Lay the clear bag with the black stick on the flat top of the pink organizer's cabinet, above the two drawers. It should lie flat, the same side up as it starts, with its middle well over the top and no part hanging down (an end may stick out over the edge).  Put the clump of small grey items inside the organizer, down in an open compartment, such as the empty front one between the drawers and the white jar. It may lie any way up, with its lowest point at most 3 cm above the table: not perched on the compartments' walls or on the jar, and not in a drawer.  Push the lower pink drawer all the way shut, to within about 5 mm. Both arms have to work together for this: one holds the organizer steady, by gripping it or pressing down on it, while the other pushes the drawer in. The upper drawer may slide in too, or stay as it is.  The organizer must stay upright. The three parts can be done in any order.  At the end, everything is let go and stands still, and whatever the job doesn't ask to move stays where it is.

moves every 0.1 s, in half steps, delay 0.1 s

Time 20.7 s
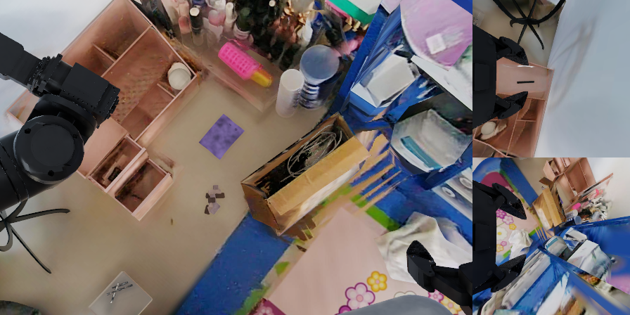C575 R575700273493583556599497517093e633664186 L429725324461590519544501590071e403641250

hold
hold
hold
hold
L500500500500500500514
L500500500500500500511
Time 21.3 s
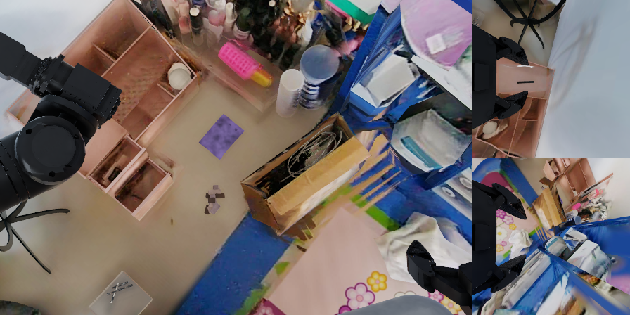C575 R575700273493583556599497517093e633664186 L430725323461590519544500590071e403641250

L500500500500500500509
hold
hold
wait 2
L508476497500498496500
L517454489499494492500
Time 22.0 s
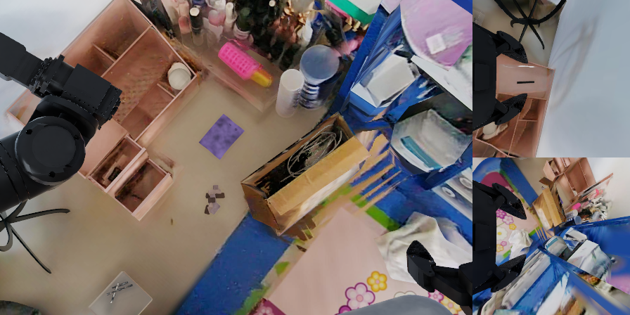C575 R575700273493583556599497517093e633664186 L430725323462590518544501590081e404641250

L554454476497490488500
L591470460497488484500
L620490450495490482500
L620498446495490484500
L620500446495490486500
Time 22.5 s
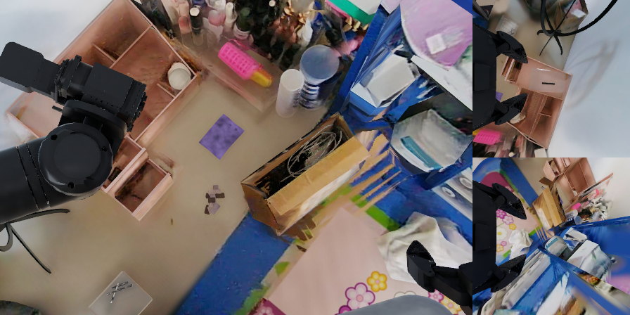C575 R575700273493583556599497517093e633664186 L449717314472595512533498594081e407639255

L620502444493492483500
L618522446493490481500
L612542448493488481500
L596576453493488481500e555558514
L579598461493488481500e544572495
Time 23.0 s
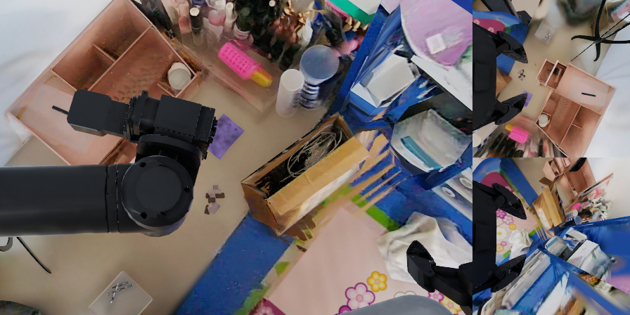C575 R575700273493583556599497517093e633664186 L478724301487599506522497597081e420645263

L556606468493488483500
L548610471491488483500
L532588476493490489500
L523562482495492492500
L515530491496496496500
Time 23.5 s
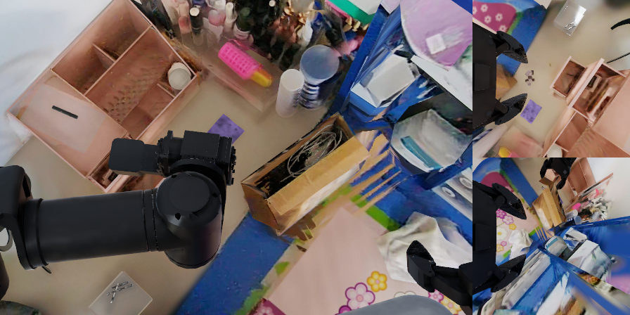C575 R575700273493583556599497517093e633664186 L491747295499600501513499599081e427662259

L504510494
hold
hold
hold
L502518502
L504534504
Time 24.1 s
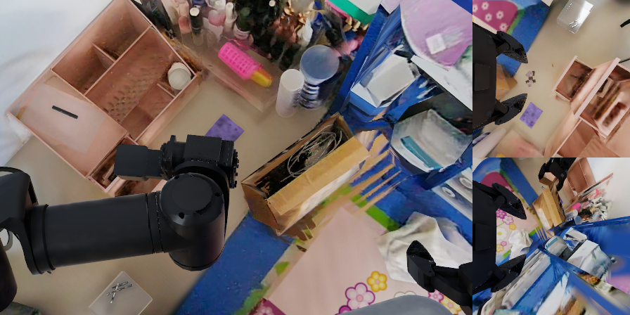C575 R575700273493583556599497517093e633664186 L492750295500600500512500599081e429665257

L502542500
L502538498e510530479
L500522498500500500460e505522482
L503510492498500498460
L502502498500500498460
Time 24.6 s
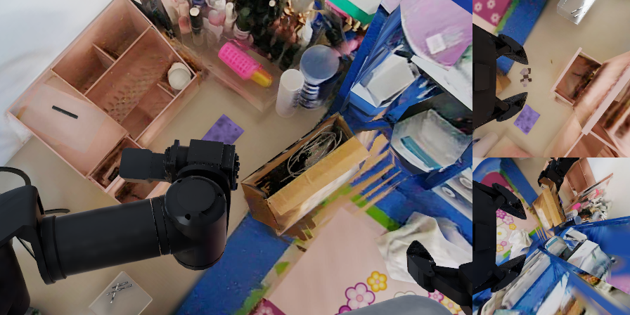C575 R575700273493583556599497517093e633664186 L492758295500600500512500599066e431670254

L500502500500500500460
L498502498500500500460
L498502498500500500460
L498502498500500500460
hold
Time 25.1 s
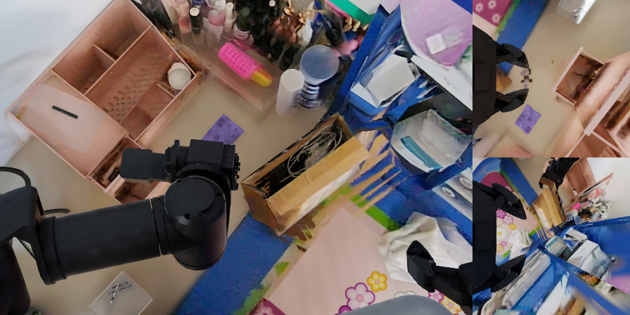C575 R575700273493583556599497517093e633664186 L493758295501600500512500599056e431669254

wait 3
L498476506502504502490
L497452514504510504490
L496414534508518505490
L491392545510524507490
L476406579511528509490
L463428602511530509490
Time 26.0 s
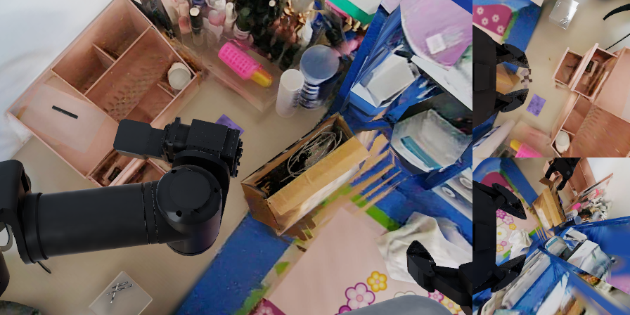C575 R575700273493583556599497517093e633664186 L491741302497600504526497596056e427660260

L442458614511524509490
L435476620511522509490e483450517
L422490613509522509490e483458511
L412494608509522511490
L401504593509520511490
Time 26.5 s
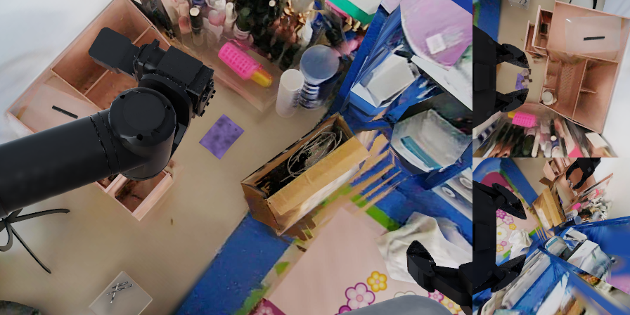C575 R575700273493583556599497517093e633664186 L477733329493599514550491586056e422647265

L404508581509520509490
L420508561506514506490
L441504544504510504490
L472500522504504502490
L489498507
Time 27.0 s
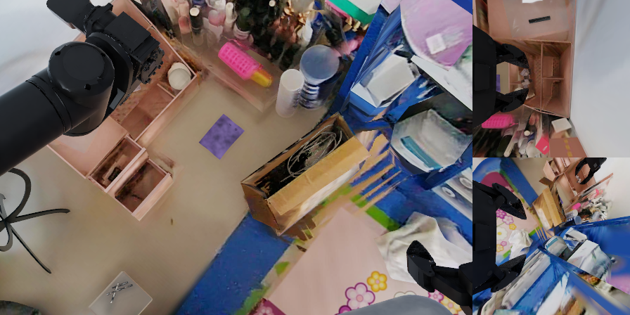C575 R575700273493583556599497517093e633664186 L459735345490597521563490577056e420643264

hold
hold
hold
L498520506500502500490
L491540507
L490558503
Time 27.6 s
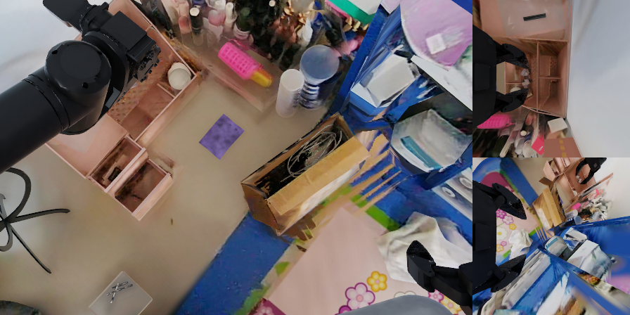C575 R575700273493583556599497517093e633664186 L458737346490597522563489577056e420644265

L492566501
L496560500
L498552498
L500540498
L500536498
